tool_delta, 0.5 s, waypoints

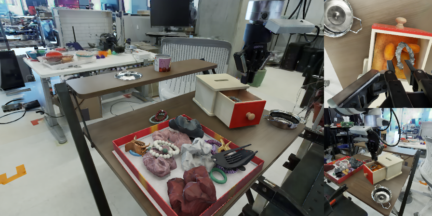R 280 182 574, 2 100 0, -90 2 -43, 22. Camera 336, 2 46 89, 100 -4 0

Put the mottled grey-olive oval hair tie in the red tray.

R490506512498499495500
